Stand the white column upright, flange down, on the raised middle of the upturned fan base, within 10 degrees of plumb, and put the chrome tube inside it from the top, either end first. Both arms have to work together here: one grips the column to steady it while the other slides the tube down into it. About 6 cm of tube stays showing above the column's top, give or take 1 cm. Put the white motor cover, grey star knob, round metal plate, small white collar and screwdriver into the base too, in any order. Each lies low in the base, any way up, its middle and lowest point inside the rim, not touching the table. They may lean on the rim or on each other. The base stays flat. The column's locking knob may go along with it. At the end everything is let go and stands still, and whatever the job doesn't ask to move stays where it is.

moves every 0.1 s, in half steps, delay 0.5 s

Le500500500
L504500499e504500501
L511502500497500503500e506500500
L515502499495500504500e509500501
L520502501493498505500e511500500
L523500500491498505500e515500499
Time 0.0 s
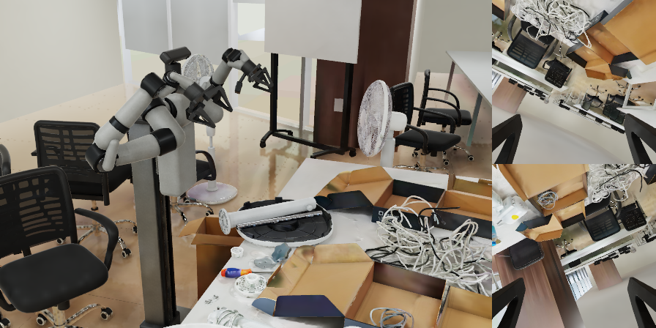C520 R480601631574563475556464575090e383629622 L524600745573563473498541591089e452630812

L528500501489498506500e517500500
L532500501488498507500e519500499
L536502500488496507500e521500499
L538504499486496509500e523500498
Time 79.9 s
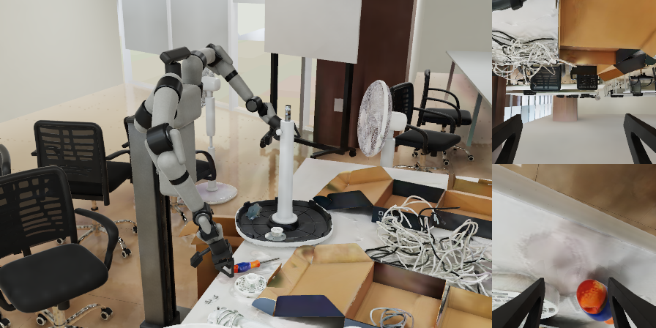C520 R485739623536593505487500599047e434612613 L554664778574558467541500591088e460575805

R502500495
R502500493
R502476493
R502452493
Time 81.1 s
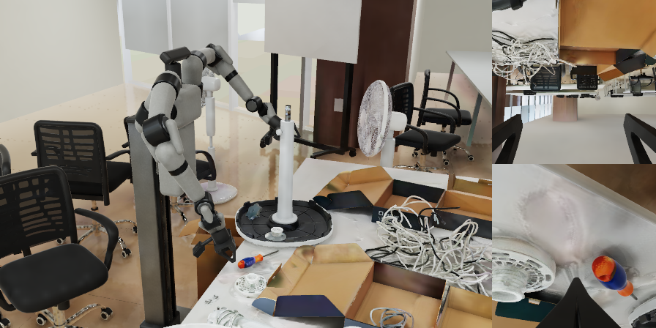C520 R487724625538592506486499599000e431603612 L554664778574558467541500591088e460575805

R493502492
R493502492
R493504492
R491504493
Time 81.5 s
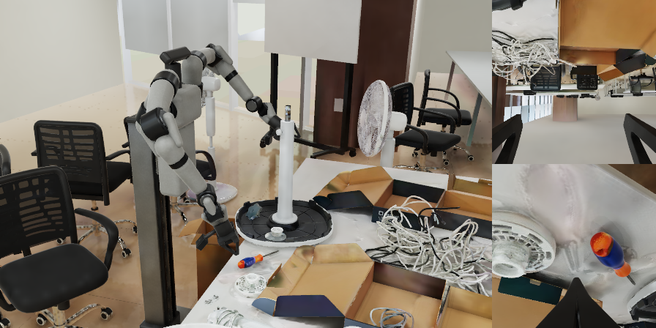C520 R489721626538592506486500599000e431600612 L554664778574558467541500591088e460575805

R493504492
R493504492
R494502494
R494502494
R493504492
R501508504498488505520
R511512517496474508520
R518514525496466508535
R523510528496464506522
R520512520494464506531
R518512519495466508522
R521512522496466508512
R521512522496464506500
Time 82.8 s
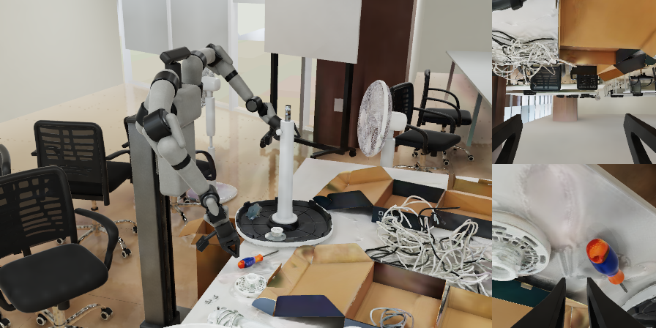C520 R491723629534593510472500596029e434601613 L554664778574558467541500591088e460575805

R518522521494466506500
R518530519494468506500e562514537
R510548511496482506500e559526538
R511560507498494501500
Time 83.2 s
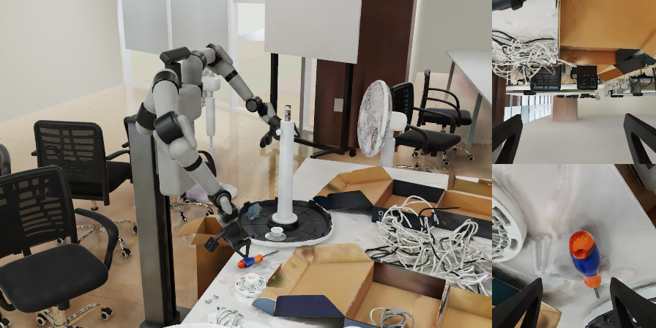C520 R495725635527595516449500586060e442604616 L554664778574558467541500591088e460575805

R512552504
R499544503
R502522499500500500460e516514515
R508506497499500498460e515500512
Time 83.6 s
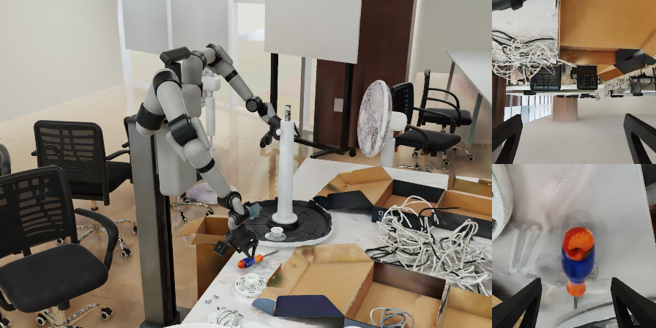C520 R497733638520596518431500573060e451609621 L554664778574558467541500591088e460575805

R507498495497500499460
R506498498500500500468
R502500495498502501468
R504500494498502501468
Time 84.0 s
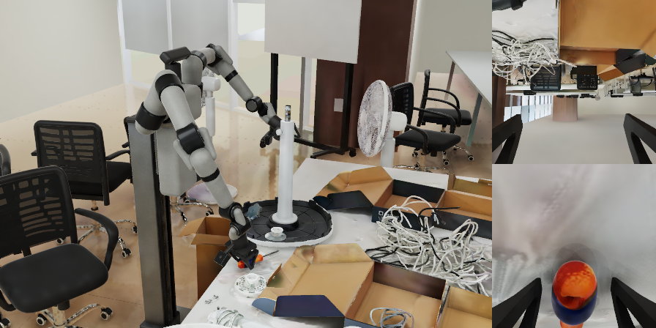C520 R497740639520596519432500573046e454614624 L554664778574558467541500591088e460575805

R502476495
R502452493
R509426495
R508416482
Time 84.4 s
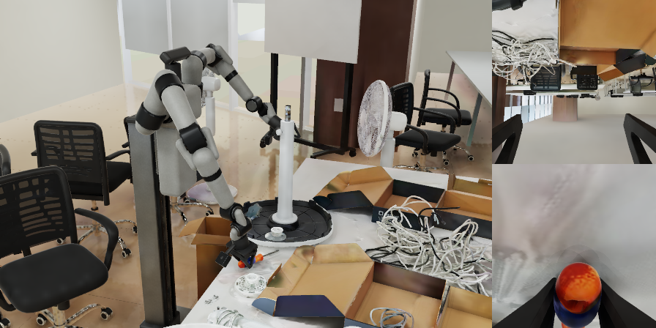C520 R498740639519596519431500572033e456614625 L554664778574558467541500591088e460575805

R513432489
R518450498
R510476498
R503492497
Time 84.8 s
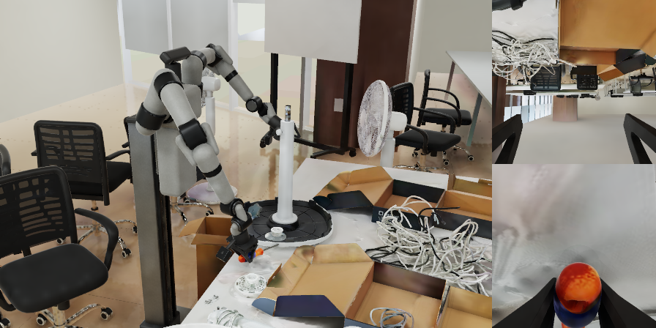C520 R499730642519596521430499572033e455607624 L554664778574558467541500591089e460575805

R501498491
R501498491
R501498491
R501498491
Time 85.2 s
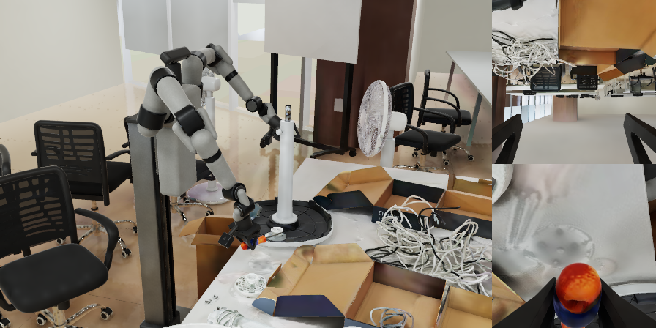C520 R501722643520596520430500572033e454600623 L554664778574558467541500591089e460575805

R501498491
R502498493
R500500494
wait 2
R520496520499504498490
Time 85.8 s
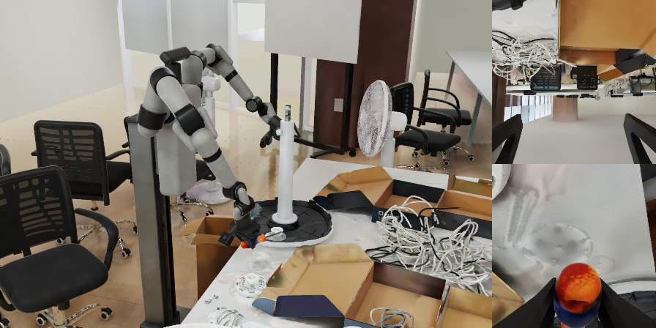C520 R501722642519596519431500572033e454599623 L554664778574558467541500591089e460575805

R542492540501508496490
R536492536502504495490
R539492550503502497490
R541494549501506497490
R553490557501508496490
R540492545502504495490
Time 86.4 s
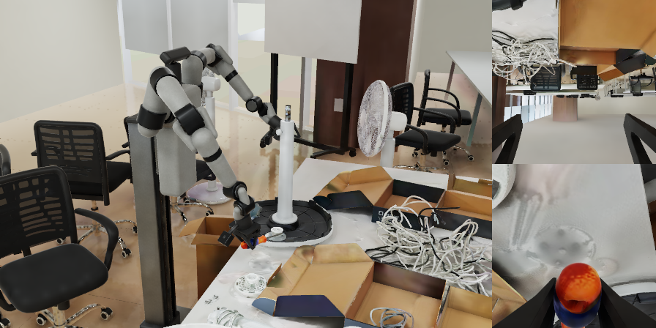C520 R503721642520597516434501575033e455599624 L554664778574558467541500591089e460575805

R537496542501504497490
R542500544501508497490
R553496553501508496490
R538496546
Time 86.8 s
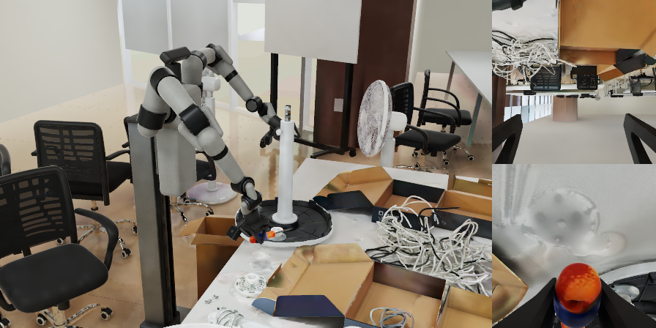C520 R513719653524596517437502578033e459600627 L554664778574558467541500591089e460575805

R536500540501504497490
R541506543499508498490
R555504552501510496490
R537500550
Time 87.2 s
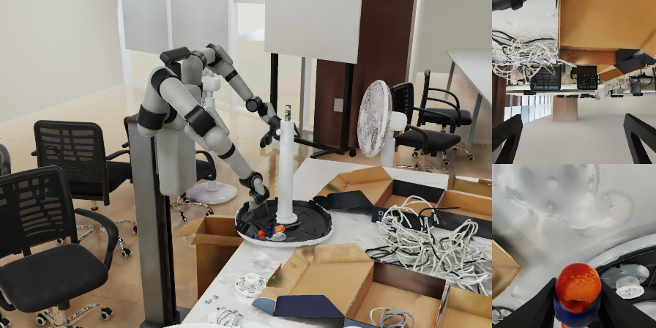C520 R520718660527595516441503581033e462602630 L554664778574558467541500591089e460575805

R533504545501504497490
R541510543499506498490
R554508550501508497490
R536504551
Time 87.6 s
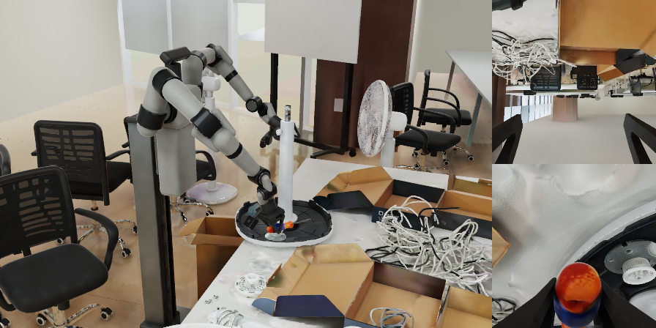C520 R529718668529595514445504584033e467605634 L554664778574558467541500591089e460575805

R530516547501502497490
R535530545499506498490
R538530539501506497490
R519544536
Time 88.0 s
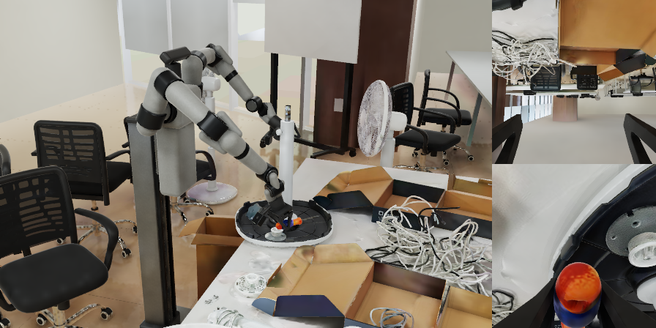C520 R538719677532594514449505586033e472610641 L554664778574558467541500591089e460575805

R506564521
R498550511
R500534511
R507530508
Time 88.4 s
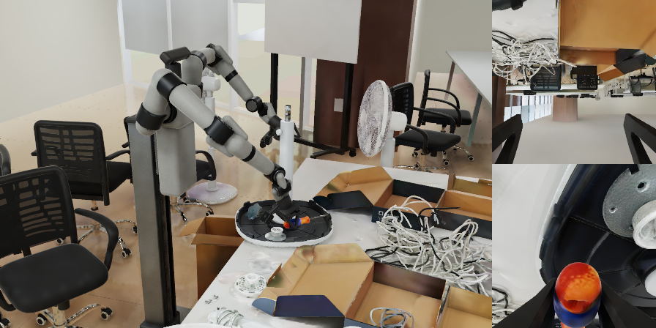C520 R544723682533593512452506588033e475616647 L554664778574558467541500591089e460575805

R508520510501500497518
R500508517502500499518
R505496513501500497516
R505496507
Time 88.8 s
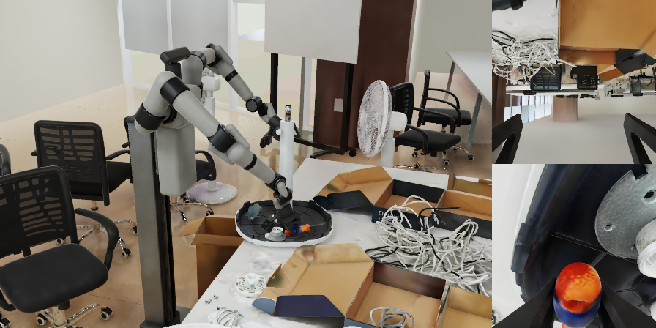C520 R544734683533594512452506587033e477624654 L554664778574558467541500591089e460575805

R505498507
R505498507
R504498505
R503476503
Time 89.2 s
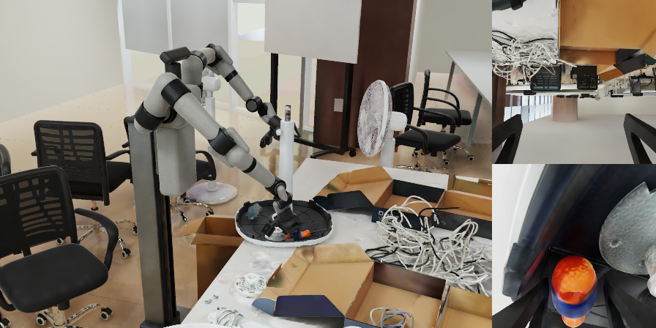C520 R544736684533594512452506588050e477626655 L554664778574558467541500591089e460575805

R503452503
R504424494
R502412476
R499426445
